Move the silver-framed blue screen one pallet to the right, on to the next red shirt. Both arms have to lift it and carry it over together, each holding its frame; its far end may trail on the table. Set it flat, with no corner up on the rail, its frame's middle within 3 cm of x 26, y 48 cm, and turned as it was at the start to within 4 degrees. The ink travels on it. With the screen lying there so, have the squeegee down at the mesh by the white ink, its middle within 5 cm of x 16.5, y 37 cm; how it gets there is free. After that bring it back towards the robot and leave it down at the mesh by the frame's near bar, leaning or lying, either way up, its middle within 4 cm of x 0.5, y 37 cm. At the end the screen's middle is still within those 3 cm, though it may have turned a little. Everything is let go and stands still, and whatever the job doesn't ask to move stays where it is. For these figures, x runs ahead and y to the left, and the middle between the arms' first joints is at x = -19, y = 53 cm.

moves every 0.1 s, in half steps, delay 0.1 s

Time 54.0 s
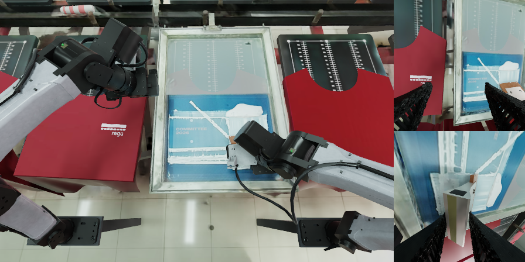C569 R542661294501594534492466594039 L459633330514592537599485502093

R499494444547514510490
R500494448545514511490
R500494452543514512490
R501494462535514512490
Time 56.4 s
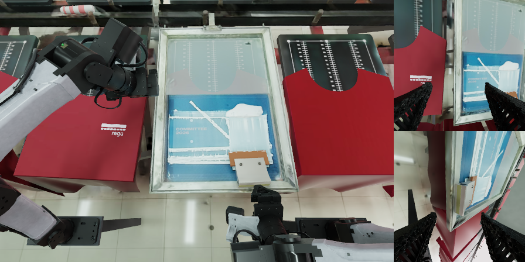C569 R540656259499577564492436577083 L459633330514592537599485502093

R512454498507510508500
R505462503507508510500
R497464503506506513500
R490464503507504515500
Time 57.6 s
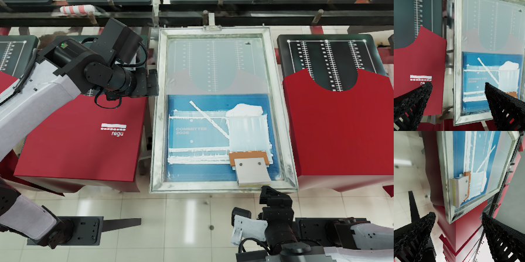C569 R542650258500575566498434575085 L459633330514592537599485502093

hold
hold
hold
hold
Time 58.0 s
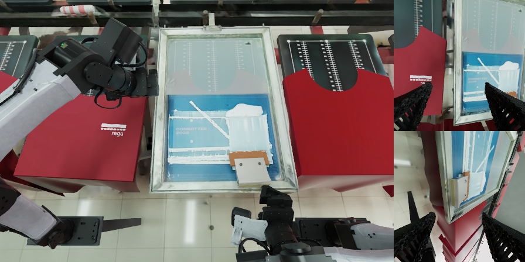C569 R542649258500575566499434575085 L459633330514592537599485502093

hold
hold
hold
hold
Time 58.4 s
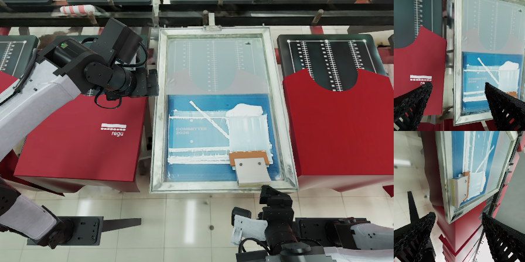C569 R542649258500575566499434575085 L459633330514592537599485502093

hold
hold
hold
hold
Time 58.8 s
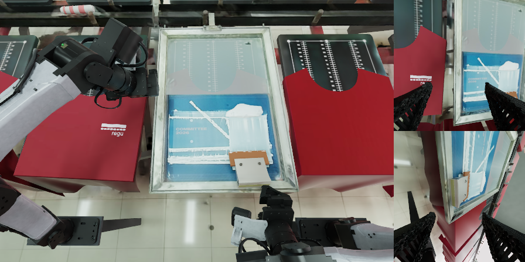C569 R542649258500575566499434575085 L459633330514592537599485502093

hold
hold
hold
hold
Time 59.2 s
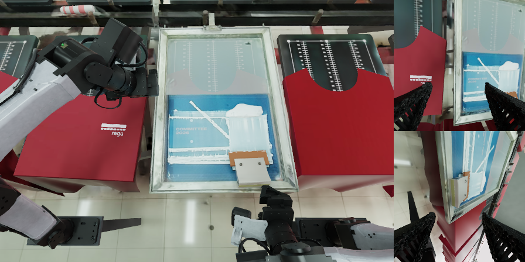C569 R542649258500575566499434575085 L459633330514592537599485502093

done
